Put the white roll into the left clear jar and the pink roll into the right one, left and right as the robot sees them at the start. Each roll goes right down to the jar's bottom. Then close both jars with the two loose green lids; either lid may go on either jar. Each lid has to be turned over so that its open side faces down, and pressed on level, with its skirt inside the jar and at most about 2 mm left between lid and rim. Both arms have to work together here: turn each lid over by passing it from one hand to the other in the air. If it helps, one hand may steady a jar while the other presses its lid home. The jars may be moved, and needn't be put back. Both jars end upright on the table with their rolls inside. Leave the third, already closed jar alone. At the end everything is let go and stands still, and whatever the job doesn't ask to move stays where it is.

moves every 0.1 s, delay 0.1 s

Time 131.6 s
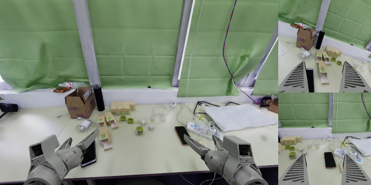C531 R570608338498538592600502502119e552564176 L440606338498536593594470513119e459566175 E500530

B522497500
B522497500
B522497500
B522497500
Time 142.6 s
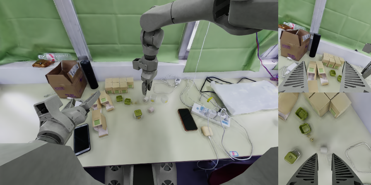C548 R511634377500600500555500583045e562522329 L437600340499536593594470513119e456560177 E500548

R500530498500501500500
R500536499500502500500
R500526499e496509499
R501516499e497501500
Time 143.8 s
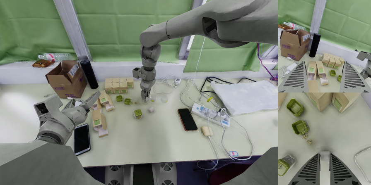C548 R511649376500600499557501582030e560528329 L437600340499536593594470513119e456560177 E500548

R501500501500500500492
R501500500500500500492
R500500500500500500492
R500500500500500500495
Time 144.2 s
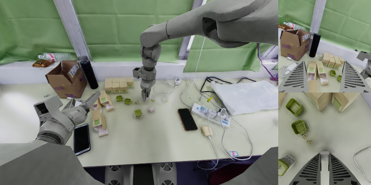C548 R511649376500600499557501582024e560528329 L437600340499536593594470513119e456560177 E500548

R500500500501500500495
R500489500501500500506
R500479500
R507466500500498500500
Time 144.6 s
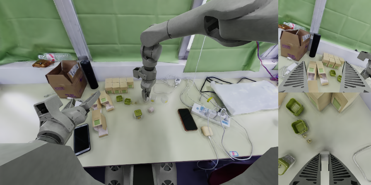C548 R511647376500600500557500582024e562526329 L437600340499536593594470513119e456560177 E500548

R515460499500495500500
R524471499500492500500
R527484499500492500500e524473497
R525493498500493500500e521478496
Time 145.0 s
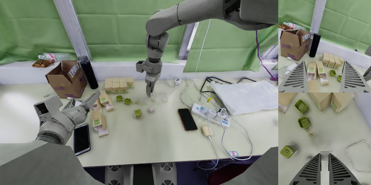C548 R518636375501600500550500587024e568517329 L437600340499536593594470513119e456560177 E500548

R517492501501493501500
R514494500500495501500
R512496499500496501500
R510497499500497500500
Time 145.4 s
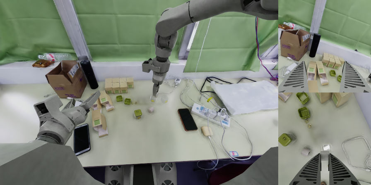C548 R526635375500600500542500591024e575511328 L437600340499536593594470513119e456560177 E500548

R508497499500497500500
R506497499
R505498499500498501500
R505498500
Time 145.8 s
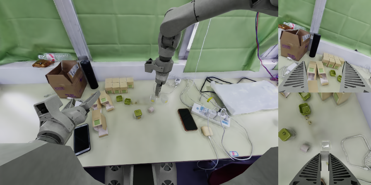C548 R529634374500600500539500592024e578510327 L437600340499536593594470513119e456560177 E500548

R505498500500498500500
R505498500
R503498499
hold
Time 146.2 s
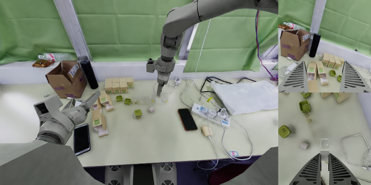C548 R531634374500600500537500593024e579509326 L437600340499536593594470513119e456560177 E500548

hold
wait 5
R496502502500498500500
R492504504500496500500
R484509507500493500500
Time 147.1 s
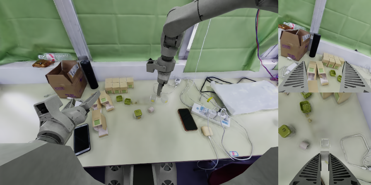C548 R531634375500600500535500593024e579509326 L437600340499536593594470513119e456560177 E500548

R479513509500492500500
R481514506500494500500
R487514503500496500500
R494514500
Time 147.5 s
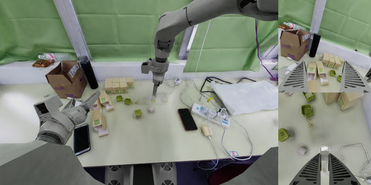C548 R524638378500600501527499596024e573512328 L437600340499536593594470513119e456560177 E500548

R498514499
R500511500
R500507501
R500504501500500500519
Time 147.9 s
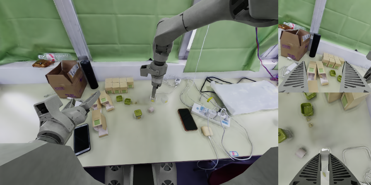C548 R523642377500600500526500597024e572515328 L437600340499536593594470513119e456560177 E500548

R500502502500500500519
R500501501500500500513
hold
hold
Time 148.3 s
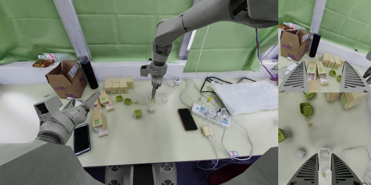C548 R523642378500600500526500597041e572515329 L437600340499536593594470513119e456560177 E500548

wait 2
R499493499
R499485499
R498481490500507500505
R495482482500513501505e514498497
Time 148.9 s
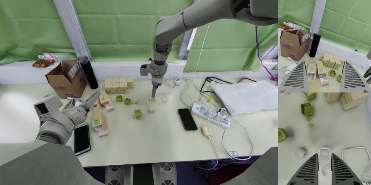C548 R523640377500600500527500596042e572514328 L437600340499536593594470513119e456560177 E500548

R497488476501517501500e519504497
R500496470500519501500
R499498470500519501500
R497498474500517501500
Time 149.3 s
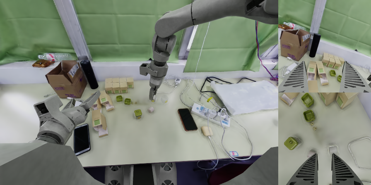C548 R521636367498600502550499587045e578514327 L437600340499536593594470513119e456560177 E500548

R497498484501511501500
R497497488501509501500
R498497488501509501500
R498497489501509501500
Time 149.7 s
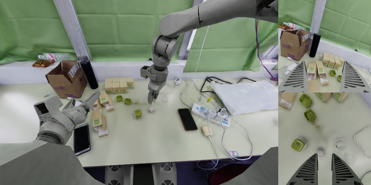C548 R520635360498600503564500577045e582514326 L437600340499536593594470513119e456560177 E500548

R498497491500507501500
R498497493500505501500
R499498496500503501500
R499498496501503501500
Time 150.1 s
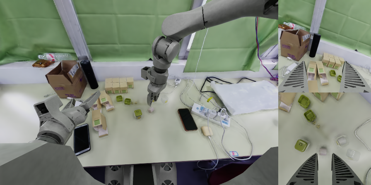C548 R519635356497600503570500571045e585512325 L437600340499536593594470513119e456560177 E500548

R499498495501504500500
R499498495500504500500
R499498495500504500500
R498499495500504501500
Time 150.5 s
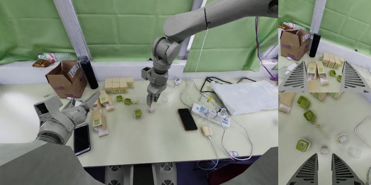C548 R519635355497600504574500568045e586512325 L437600340499536593594470513119e456560177 E500548

R499499497
hold
hold
hold
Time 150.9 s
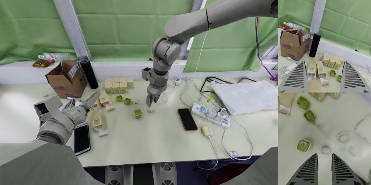C548 R519635354496600504576500566045e587512324 L437600340499536593594470513119e455561177 E500548

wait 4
R500509500 L503504504498503502495
R500518501 L506507508497505504495
R500530502 L511512516494510507492e457533520
R499536502 L513516520492513509492e445544533
R499525500 L514508516496510506492
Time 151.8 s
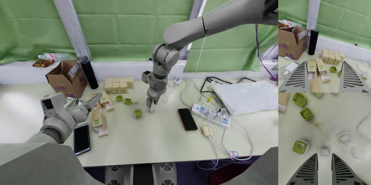C548 R519642355496600505576500565045e586515325 L439605343504543590597477507109e446569182 E500548

R498515498 L513508518496510506492
R498512500 L514517520492512508492
R499509500500499500495e498511501 L517518525491515510492
R499504500500499500495e499508500 L517516526492515510492e450529572
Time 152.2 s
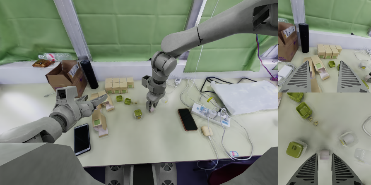C548 R519648354496600504576500565044e585520325 L445612350514553584599486493095e430582198 E500548

R500500501500500500492 L516516526492515510492e448517573
R500500502500500499492 L512517526492515512492
R499500501500500500492 L511517526492515512492
R498500499500499500492 L508519525491516513492e425457581
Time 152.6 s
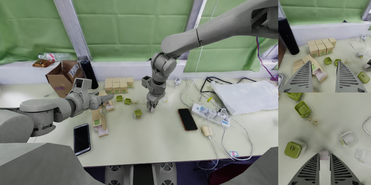C548 R519649355497600504576500565033e585521325 L453619358523564574596495474081e409587225 E500548

R499500499500499500492 L504517523490516514492e435448583
R499500500500500500492 L496509522492515515492e451444578
R499490500500500500492 L493503520493514514492
R499480500500500500492 L496501518493514512492
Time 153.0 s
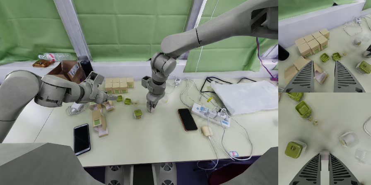C548 R519649354496600504576500566025e585521325 L459627364527578557588504452067e388569254 E500548

R504475503500500500495 L495499518493513511492e486443560
R509476505501501500495 L496498518493513511493e492441558
R512478505501503501506 L496494521494513511500
R514480506501503501500 L497490524495513510500
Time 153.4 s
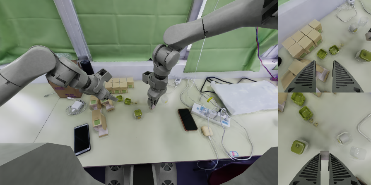C548 R520640355496600504576500565024e588516324 L461633365525589538574507434055e384550278 E500548

R522487510502505501500 L497489527496513510500
R529494511502506501500e525503488 L499489527496514510500
R532497513502506501500e527507486 L503488527496514510500
R532498512502506501500 L506487526495514509500
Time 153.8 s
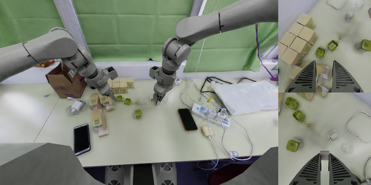C548 R529636359495600507580500560024e596514320 L460636368518596522558508419055e389533298 E500548

R530499510502506501500 L508490522495513508500
R526500508501506501500 L509492519496511507500
R521499508501505501500 L509494515497510505500e531468526
R517499507501504501500 L508497513496510505500e533468524
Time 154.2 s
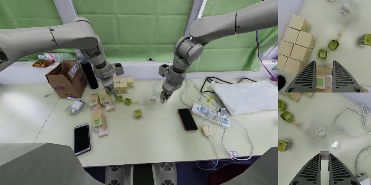C548 R539635363494599510584500554024e604516315 L462637373509599510543505410055e401521313 E500548

R515500506 L508494515497509505500
R513500504501502500500 L508495514498508505500
R511500503 L506498508497506504500
R509500503 L505499506498505502500e520487509
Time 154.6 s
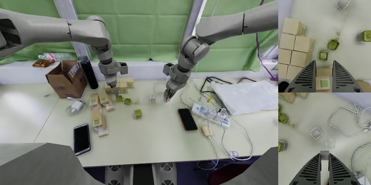C548 R543635365493599511586500552024e607516313 L463637376503600503532502405055e413513320 E500548

R508500503500502500500 L504499505499504501500
R507500502 L504497505499503501500
R507500502 L503499503499502502500
R507501502500502500500e505505495 L502500504499503502500
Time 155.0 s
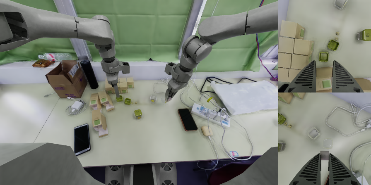C548 R545635366493599511586500550024e608516312 L464637377501600501528500404055e418510323 E500548

R508501502e506505495 L501501502
R506501501 L501500502
R504500501 Le504494501
R502500501 Le504494501
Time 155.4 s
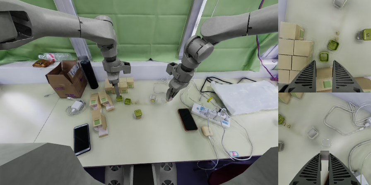C548 R547635366493599511587501549024e609517311 L465637377499600499526500403055e421509324 E500548

R502500502 L502498503
R501500501
hold
hold
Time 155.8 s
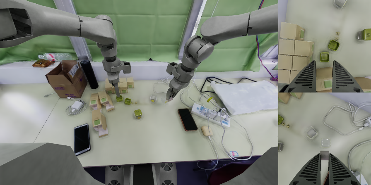C548 R547635366493599511587500549024e609517311 L465637378500600500525500403055e422508324 E500548

hold
hold
hold
R498501505 L500511500
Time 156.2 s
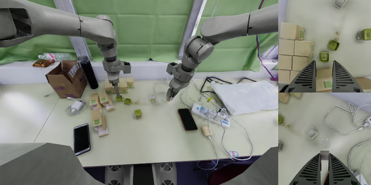C548 R548635366494599511587500549024e609518311 L465637378499600500525500403055e422508324 E500548

R496503509501501501500 L501522501
R492506517502502501500 L502533499
R488507522502503501500 L501538499
R491505516 L500526499
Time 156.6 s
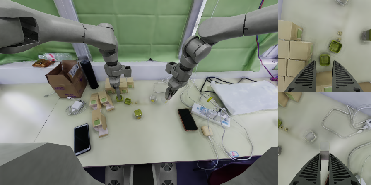C548 R546636371493599513588500547024e607519313 L465645378500600500526500403055e424512325 E500548

R493507509 L499516499
R493509508500502501500 L499513501
R495512506 L499509500500500501495
R497513502 L499504500500500501495
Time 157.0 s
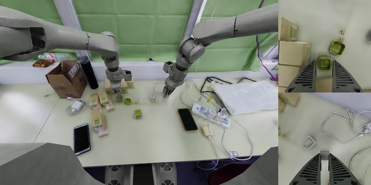C548 R544639375493599514589500545024e604521316 L466652378500600500526500403053e425517326 E500548

R498510501 L498501501500500501492
R499507501 L497501500500500501492
R499504501500500500519 L498501499500500500492
R499502500500500500519 L498501499500500500492
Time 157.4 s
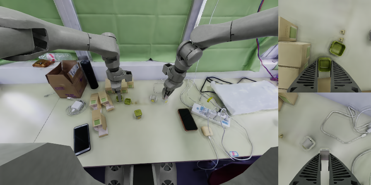C548 R543642375493599514589500545027e603522316 L466652378500600500526500403041e426517326 E500548

R500501500500500500513 L498501500500500500492
L499501500500500500492
L500500500500500500495
L500500500500500500495
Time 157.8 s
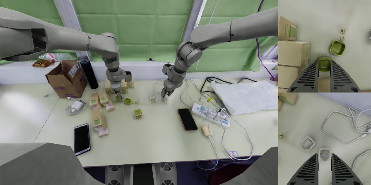C548 R543643375493599514589500545042e603523316 L466653378500600500526500403039e426518326 E500548

L500501500500500500506
R500493500
R499484500501499501500
R497477499503496504536e517497487 L500490500
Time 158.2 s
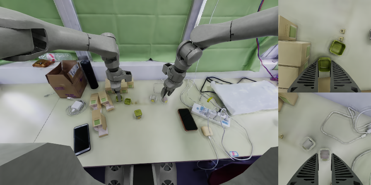C548 R543641376493599515589500545042e604522315 L466653378500600500526500403039e425517326 E500548

R495474499506493507536e526500479 L500479500e499482498
R495480496507492509522 L501467500500499499500
R494483496507492509505 L503461502499499498500
R494485499506494508500 L503465501499498497500
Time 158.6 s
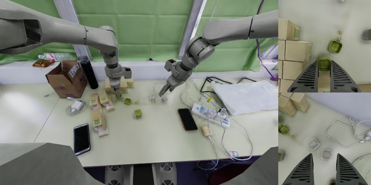C548 R541633375482596521584504554076e612522308 L466645378500600499526499403039e424512325 E500548

R493484500507493509500 L509471499496495492500
R492481500509491511500 L514474496493492487500
R491480499509490513500 L517476499492491485500
R491480499509490513500 L517478498491491484500
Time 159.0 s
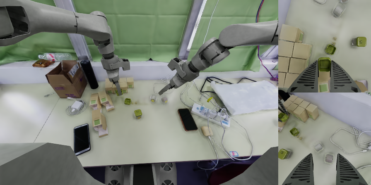C548 R538628375467590528575508565077e621524297 L469634376512599492532489406039e421507323 E500548

R492481498509491512500 L518478498491491483500
R493482496509491512500 L518479497491490483500
R492482496509490512500 L518480497491490484500
R492482497509490512500 L517480497491490484500
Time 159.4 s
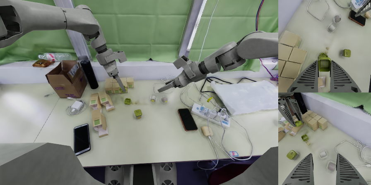C548 R534620375448579533563509577077e627528284 L476625375535592483539469413039e417508321 E500548

R492482497509490512500 L517479497491491483500
R493483497509491512500 L517479497491491483500
R495484498509491512500 L517480497491490484500
R495484498509490512500 L517479497490490484500
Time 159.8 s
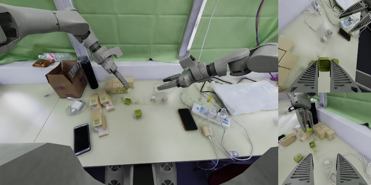C548 R530612373431564533549508587077e630532275 L482617374557579478541450424039e414512320 E500548

R495484499509490512500 L517479497490490484500
R494485499509490511500 L517479498491491483500
R493486498509490511500 L516480497491491483500
R493486497509490511500 L516480497491490484500
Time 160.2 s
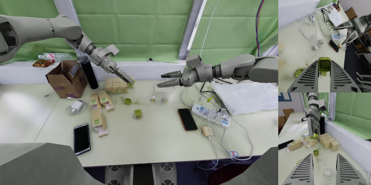C548 R527605373417547529535503594077e630535273 L489609373576561478537432437039e411517319 E500548

R493486496510489511500 L516479497491490484500
R492484497510489512500 L515480496490490484500
R491483499509489512500 L515481496490491484500
R491485498509489511500 L515482496490491484500
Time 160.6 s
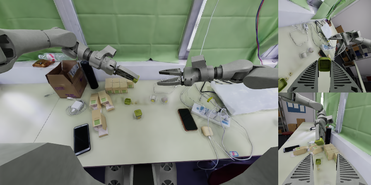C548 R525598372407529521520494598077e627539279 L496600372590539483527417451039e406523317 E500548

R491485498510489511500 L515481496490491484500
R491485497510489511500 L515481496491491485500
R491487497509490511500 L515481497491490485500
R490487497509490511500 L514481497491490484500
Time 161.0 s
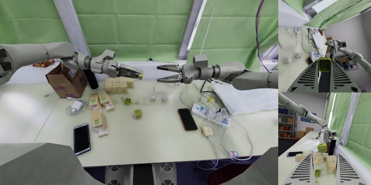C548 R522590371401512509507482598077e621546289 L502592371598517491513407465039e402530313 E500548

R492491497507492508500 L510487497493493488500
R493496497505494506500 L508491498495495491500
R496497499502497503500 L504493500497497495500e495510493
R498500500 L501497500e496507495
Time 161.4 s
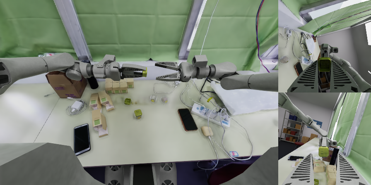C548 R519586370400501499499474597077e614554296 L506587370600501499501404474039e399535309 E500548

hold
hold
hold
hold
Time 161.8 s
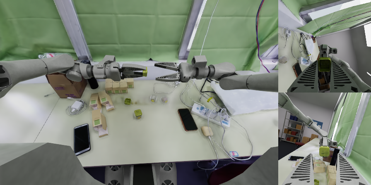C548 R519586370400500499499474597077e613555296 L506587370600500500500403475039e398537308 E500548

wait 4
R493500499
R486500499
R477501497
R473501496
R478500496
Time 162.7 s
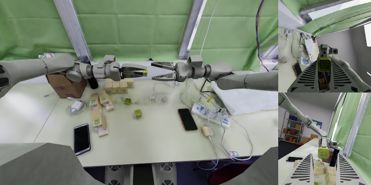C548 R513586370400500500500474596077e613554297 L506587370600500500500403475039e398537308 E500548

R484500497
R489501498
R492502498
R496502498500499500495
